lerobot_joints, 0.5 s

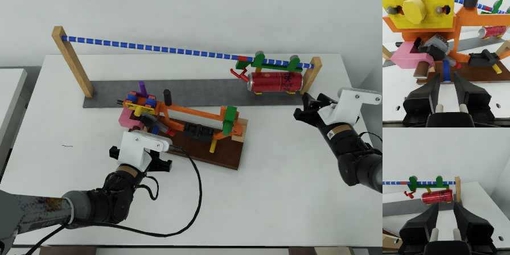R joints -4 91 -29 -13 -38 18, 401 -289 142, 94 7 -34, 1 -98 -18, 31. L joints -49 95 -25 -42 -42 15, 314 104 83, 85 -23 -48, -27 -96 -1, 28. Camera -4 -7 705, 50 2 -87, 1 -100 -1
{"right_j1.pos": -4.1, "right_j2.pos": 91.0, "right_j3.pos": -28.5, "right_j4.pos": -13.1, "right_j5.pos": -38.3, "right_j6.pos": 18.2, "right_grip.pos": 35, "left_j1.pos": -48.9, "left_j2.pos": 95.2, "left_j3.pos": -24.9, "left_j4.pos": -42.4, "left_j5.pos": -41.8, "left_j6.pos": 15.2, "left_grip.pos": 31}

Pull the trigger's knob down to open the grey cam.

{"right_j1.pos": -4.1, "right_j2.pos": 91.0, "right_j3.pos": -28.5, "right_j4.pos": -13.1, "right_j5.pos": -38.3, "right_j6.pos": 18.2, "right_grip.pos": 34, "left_j1.pos": -48.9, "left_j2.pos": 95.2, "left_j3.pos": -25.0, "left_j4.pos": -42.8, "left_j5.pos": -41.6, "left_j6.pos": 15.3, "left_grip.pos": 3}
